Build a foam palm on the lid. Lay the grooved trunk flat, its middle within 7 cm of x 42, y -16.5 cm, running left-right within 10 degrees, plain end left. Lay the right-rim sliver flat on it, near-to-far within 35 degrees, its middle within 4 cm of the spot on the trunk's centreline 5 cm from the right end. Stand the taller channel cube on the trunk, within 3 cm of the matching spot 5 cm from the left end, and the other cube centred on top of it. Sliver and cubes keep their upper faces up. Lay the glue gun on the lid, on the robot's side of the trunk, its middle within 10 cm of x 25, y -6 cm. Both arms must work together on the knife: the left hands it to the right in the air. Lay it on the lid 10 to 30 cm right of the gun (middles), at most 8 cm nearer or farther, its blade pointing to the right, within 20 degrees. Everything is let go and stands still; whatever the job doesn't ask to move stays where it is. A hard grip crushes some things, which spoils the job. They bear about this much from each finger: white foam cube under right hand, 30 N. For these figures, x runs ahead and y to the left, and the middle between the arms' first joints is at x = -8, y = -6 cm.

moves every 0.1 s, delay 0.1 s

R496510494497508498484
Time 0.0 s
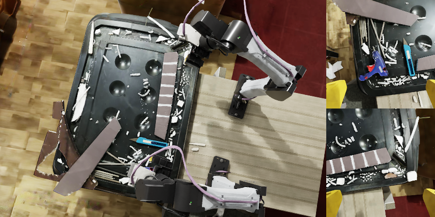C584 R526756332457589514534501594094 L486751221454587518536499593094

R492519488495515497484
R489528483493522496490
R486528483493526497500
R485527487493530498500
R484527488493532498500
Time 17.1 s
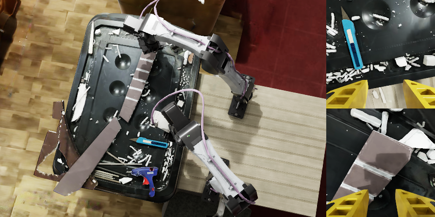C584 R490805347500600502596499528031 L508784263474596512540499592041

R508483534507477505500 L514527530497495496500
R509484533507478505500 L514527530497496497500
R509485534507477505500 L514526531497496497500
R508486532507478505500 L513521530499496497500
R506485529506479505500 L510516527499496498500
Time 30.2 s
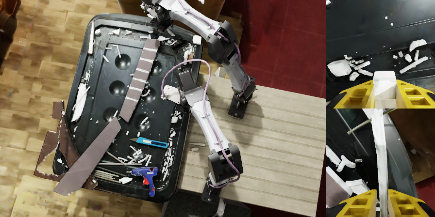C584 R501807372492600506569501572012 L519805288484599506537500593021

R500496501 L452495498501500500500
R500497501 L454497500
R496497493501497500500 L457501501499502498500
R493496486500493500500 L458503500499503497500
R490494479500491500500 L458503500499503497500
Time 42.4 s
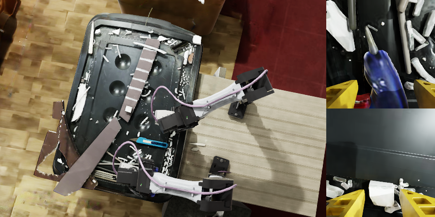C584 R514817271482598500508501600040 L479812217488599504522499598066

R502508500500497498495 L497508501500498499495
R503508500501498497491 L497508501499499499491
R503508500501498497491 L497507501499499499491
R503507500501498497491 L498507501500499499491
R503507500501498497491 L498507501500498498491
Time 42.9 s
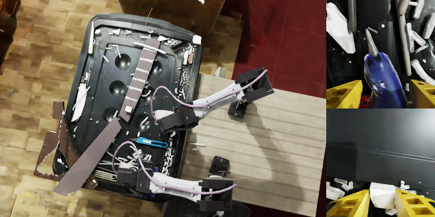C584 R513818271482598500508502600027 L478812217487599504522499598054

R503507501501498497491 L498507500499498498491
R503507501501498497491 L498507500499498499491
R503507500501498497495 L498507500499498499491
R503507501501498497495 L498507500499499499491
R503507501501498497495 L498507500499499499491
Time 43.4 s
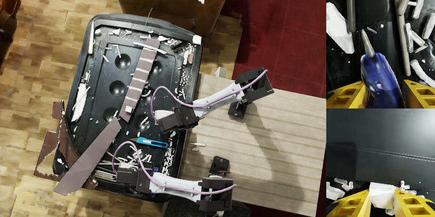C584 R513818271482598500508502600024 L478812217487599505522498598040

R503507501501498497506 L498507500499499499495
R503507501501498497500 L498507500499499499495
R503497501501498497500 L498496500499499499495
R503487501501498497500 L498484500499499499506
R503473501500498497500 L498468500
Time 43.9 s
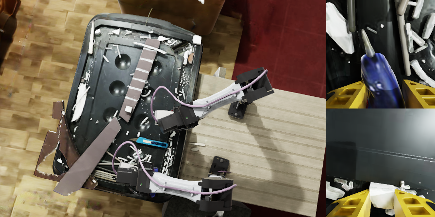C584 R514817271482598500507501600024 L478812217488599504522498598040

R501460500 L497452500
R500466500 L497460500
R503477501 L501474499
R506488502 L506488498
R505492502 L505490498
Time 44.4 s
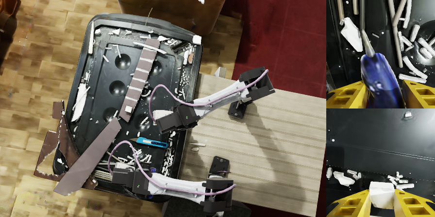C584 R513809271484599501506500600024 L477803217488599504522498598040

R502492500 L501490499
R501492500 L499490499
R500492500 L498490499
R500491499 L498489499
R500491499 L498489499
R500492499 L498489499
R500491499 L497489499
R500491499 L497489499
R500491499 L497490499500499503500
R499492499 L496490500500499503500
R500492499 L496489500500499503500
R499491499 L496489500500499503500
R500491499 L496489500500499503500
R499491499 L496490500500499503500
R499491499 L496490500500499503500
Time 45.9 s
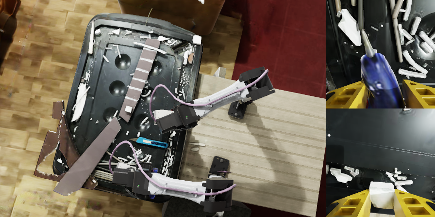C584 R514809271485599501506499600024 L478802217491599504521498598040

R500492499 L497491500500499503500
R499491499 L498493499
R499491499 L498493499
R499491499 L498493499
R499491499 L498494500
R499491499 L498494499
R499492499 L498494499
R499493499 L498494500
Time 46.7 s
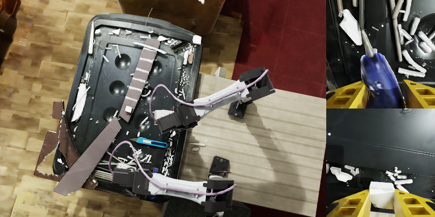C584 R514809271486599501505500600024 L478802217490599504521498598040

R499496499 L498494499
R500498500 L498494499
L498494499
L498494499
R486492503500502501500 L498494499
R473485505500504501500 L498494499
R474487505500503501500 L498496500
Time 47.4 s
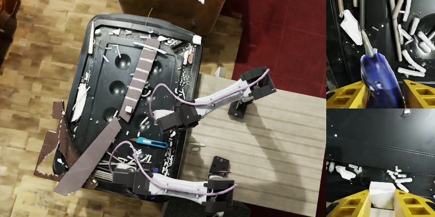C584 R513806271483599500505501600024 L478801217489599504521498598040

R472494508501504498500 L498498500
R474500511502504495500
R465498512502505495500
R474500510501504496500
R475504510501503496500
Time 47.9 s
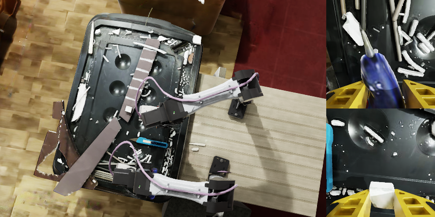C584 R497799273480598500512502599024 L478800217488599504521498598040

R474508510501503495500
R463510511501504496500
R471511509501504496500
R473512510501504496500
R471511509501504496500
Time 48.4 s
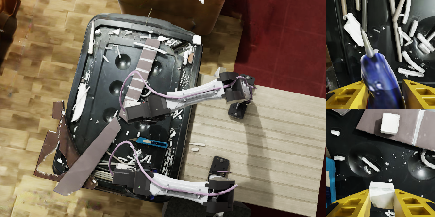C584 R484797277480598501517503599024 L478800217488599504520499598040

R465511510501504496500
R477513509501503496500
R484515509501503495500
R489515508501503494500
R483513507501503496500
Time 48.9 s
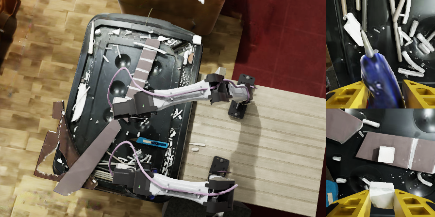C584 R473797279480598502520503598024 L478800217488599504520499598040

R484516508501503495500
R490517507501503494500
R494519506501502495500
R497520505501502495500
R497521505501501495500
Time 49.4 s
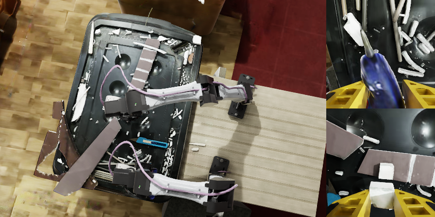C584 R466797280480598502522503597024 L478800217488599504520499598039

R494523505501501496500
R493523505501501496500
R494521505500501496500
R495518504500501497500
R498516503500501497500
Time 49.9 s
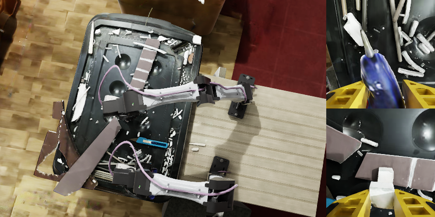C584 R465800281481598502523502597024 L478800217488599504520499598039

R499515503501501497500
R499516502501501497500
R499516502501501497500
R499516502501501497500
R499515502501501497500
R499515502500501497500
R499515502500501497500
R499513502
R499513502
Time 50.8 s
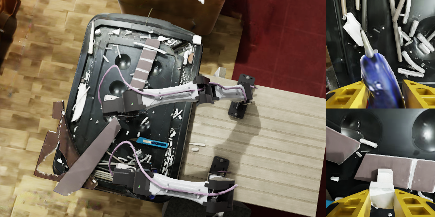C584 R465800281481598502523502597024 L478800217488599504520499598039

R499513502
R499513502
R499513502
R499513502
R499511502
R499508501
R499507501
R499507501
